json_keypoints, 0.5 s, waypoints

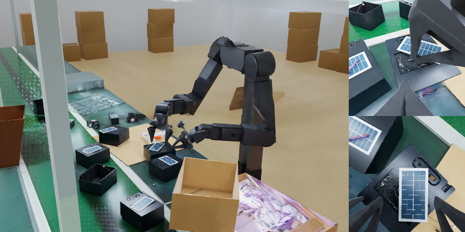R 482 68 110, 26 32 -91, 77 -64 -1, 75. L 417 121 92, 84 -24 -48, -27 -96 0, 0. Camera 971 1695 867, -31 -89 -34, -94 33 0
{"right": {"points": [450.2, 30.2, 218.9, 445.4, 98.9, 109.8, 517.8, 38.0, 109.3]}, "left": {"points": [316.1, 149.7, 149.9, 414.8, 111.8, 92.2, 420.1, 131.0, 92.2]}}

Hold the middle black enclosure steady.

{"right": {"points": [453.0, 25.8, 217.8, 449.5, 92.8, 107.8, 520.9, 31.9, 108.4]}, "left": {"points": [316.0, 149.2, 150.7, 414.8, 111.2, 93.3, 420.1, 130.4, 93.3]}}
